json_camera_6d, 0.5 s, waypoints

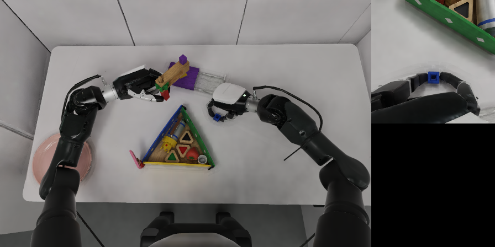R 109 -21 885, -15 57 81, -86 -48 18, 18, tips -11 133 169, -8 174 167, -14 119 104, -35 126 109, -55 129 107. L -58 -80 723, 80 56 -19, 59 -78 20, 14, tips 2 132 172, 0 169 169, 10 120 106, 31 124 110, 49 127 105. Camera 849, -3 -32 -95
{"right": {"position": [0.109, -0.021, 0.885], "rotation": [-0.495, 0.664, -0.560, -0.856, -0.484, 0.182], "gripper": 0.018, "thumb": [-0.011, 0.133, 0.169], "index": [-0.008, 0.174, 0.167], "middle": [-0.014, 0.119, 0.104], "ring": [-0.035, 0.126, 0.109], "little": [-0.055, 0.129, 0.107]}, "left": {"position": [-0.058, -0.080, 0.723], "rotation": [0.037, 0.278, 0.960, 0.594, -0.779, 0.203], "gripper": 0.014, "thumb": [0.002, 0.132, 0.172], "index": [0.000, 0.169, 0.169], "middle": [0.010, 0.120, 0.106], "ring": [0.031, 0.124, 0.110], "little": [0.049, 0.127, 0.105]}}

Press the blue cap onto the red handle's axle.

{"right": {"position": [0.097, -0.046, 0.810], "rotation": [-0.501, 0.656, -0.565, -0.852, -0.489, 0.188], "gripper": 0.000, "thumb": [-0.011, 0.133, 0.169], "index": [-0.008, 0.174, 0.167], "middle": [-0.014, 0.119, 0.104], "ring": [-0.035, 0.126, 0.109], "little": [-0.055, 0.129, 0.106]}, "left": {"position": [-0.020, -0.109, 0.739], "rotation": [-0.027, 0.282, 0.959, 0.580, -0.777, 0.245], "gripper": 0.000, "thumb": [0.002, 0.132, 0.172], "index": [0.000, 0.169, 0.169], "middle": [0.010, 0.120, 0.106], "ring": [0.031, 0.124, 0.110], "little": [0.049, 0.127, 0.105]}}
